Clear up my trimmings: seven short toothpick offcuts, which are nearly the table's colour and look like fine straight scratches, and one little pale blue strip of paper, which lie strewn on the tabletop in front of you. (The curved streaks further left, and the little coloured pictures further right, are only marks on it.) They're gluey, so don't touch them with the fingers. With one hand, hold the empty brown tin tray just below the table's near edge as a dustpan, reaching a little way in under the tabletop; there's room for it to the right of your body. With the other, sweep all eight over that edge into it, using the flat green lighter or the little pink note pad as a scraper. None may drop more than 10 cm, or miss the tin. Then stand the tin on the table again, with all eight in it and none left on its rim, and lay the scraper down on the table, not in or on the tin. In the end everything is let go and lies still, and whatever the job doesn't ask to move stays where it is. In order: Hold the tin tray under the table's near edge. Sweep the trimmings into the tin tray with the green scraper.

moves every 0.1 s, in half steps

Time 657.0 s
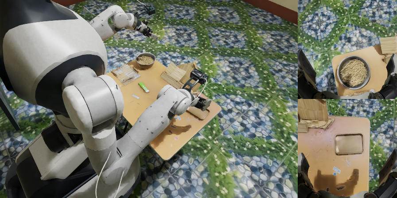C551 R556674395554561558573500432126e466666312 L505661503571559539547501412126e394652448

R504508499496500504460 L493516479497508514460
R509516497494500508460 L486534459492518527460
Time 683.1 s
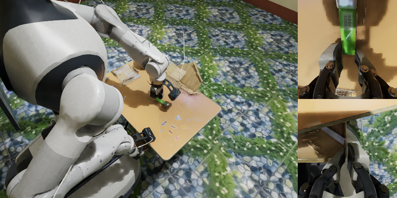C551 R488732350528594519547503412001e426638281 L509713419502600500444501417020e447617456

L459502445e490518498
L458502441
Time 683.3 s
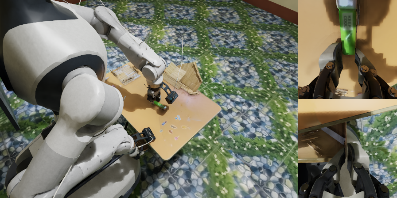C551 R488732350528594519547503412001e426638281 L505713413502600500444501417020e446618456

L459502442500500503490
L459502445
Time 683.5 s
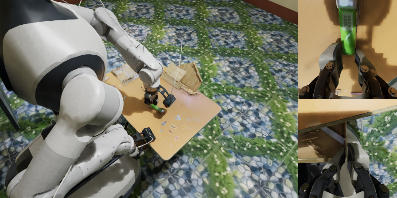C551 R488732350528594519547503412001e426638281 L502713409502600500445501417020e446619455

L459502442
L460502444501514501490
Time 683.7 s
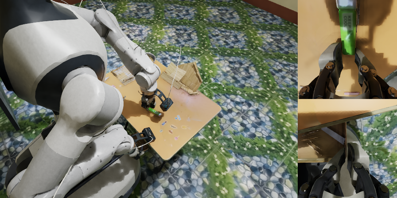C551 R488732350528594519547503412001e426638281 L498713402501600500444501417020e446620454

L460502444501526501490
L456502445501534501490
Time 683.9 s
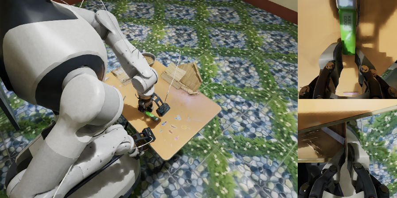C551 R488732350528594519547503412001e426638281 L494713396501600500435501424020e447620452

L452502449501538501490
L452502455501528501490
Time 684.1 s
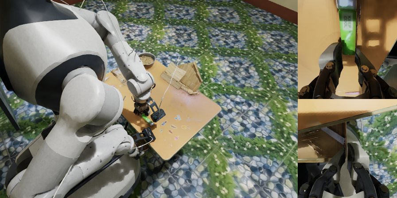C551 R488732350528594519547503412001e426638281 L490713391501600500427501432020e448620451

L452502461501516501490
L460502469501506501490
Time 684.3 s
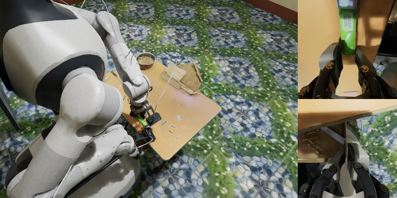C551 R488732350528594519547503412001e426638281 L486713387501600501424501435020e448621450

L464502474e507494493
L471502481e509492495
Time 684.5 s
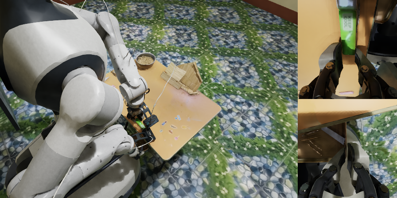C551 R488732350528594519547503412001e426638281 L483713384501600500424501435020e449620449

L475502485
L479502487
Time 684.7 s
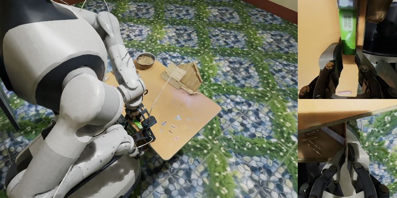C551 R488732350528594519547503412001e426638281 L481713383501600501424501435020e449620448

L478502485
L476502484
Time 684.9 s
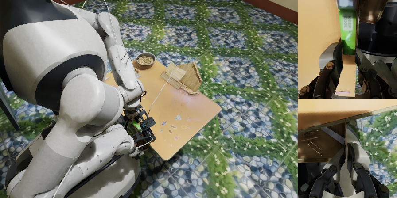C551 R488732350528594519547503412001e426638281 L479713381501600501424501435020e449621448

L476502484
L483492491
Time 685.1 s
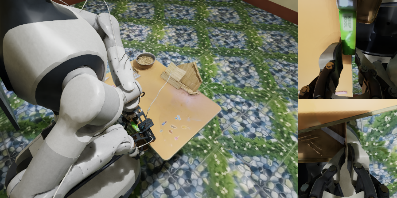C551 R488732350528594519547503412001e426638281 L478713380501600501424501435020e449621447

L490484498
L499480531500494500490e501474530
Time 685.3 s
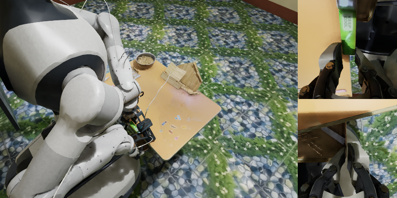C551 R488732350528594519547503412001e426638281 L477711380500600501423501436020e449621447

L501480562500488500490e492466552
L503488561503490500490
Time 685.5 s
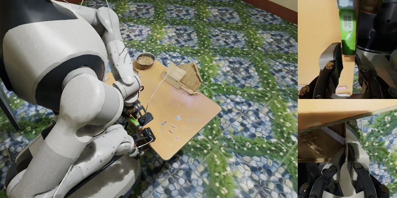C551 R488732350528594519547503412001e426638281 L477709385500600500426500432020e449617452

L499492557500490500490
L497490564500486500490
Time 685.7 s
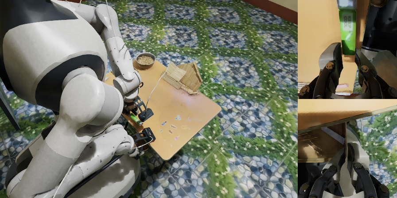C551 R488732350528594519547503412001e426638281 L477708392500600500430500429020e446616458

L500490564501486499490
L500492558500488500490
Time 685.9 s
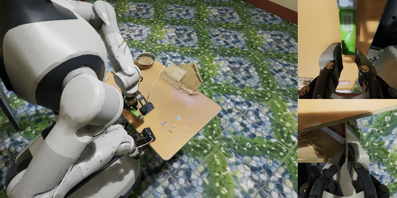C551 R488732350528594519547503412001e426638281 L477708397500600501432501426020e444614461

L498494562500486500490
L501496565500486500490
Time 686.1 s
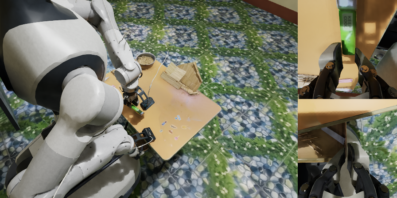C551 R488732350528594519547503412001e426638281 L477707405500600501437501423020e441613466

L499496540500492500490
L499498531500494500490e491484517
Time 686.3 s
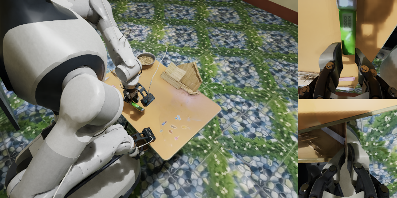C551 R488732350528594519547503412001e426638281 L477707408500600501439501421020e439612469

L499498528500494500490e491484517
L499498537503494500490
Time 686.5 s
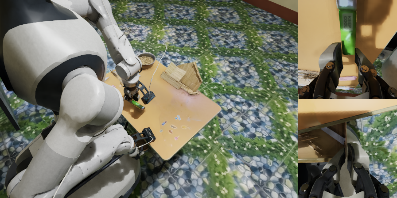C551 R488732350528594519547503412001e426638281 L477707411500600500441501419020e438610471

L496498528500494500490
L497500523
